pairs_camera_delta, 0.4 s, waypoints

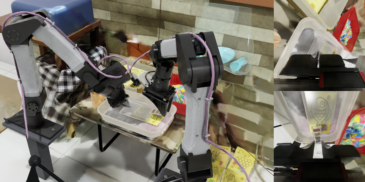R 100 73 1075, -13 79 60, 52 -45 72, 26. L -35 51 1153, 42 21 88, 84 -46 -29, 0. Camera 721, 1 -83 -55

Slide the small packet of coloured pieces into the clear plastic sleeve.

R: position x=+0 y=+0 z=+0 rotation rx=+0.0 ry=+0.1 rz=-0.1 grip=-4 | L: position x=-17 y=+2 z=+5 rotation rx=-0.7 ry=-0.5 rz=+2.5
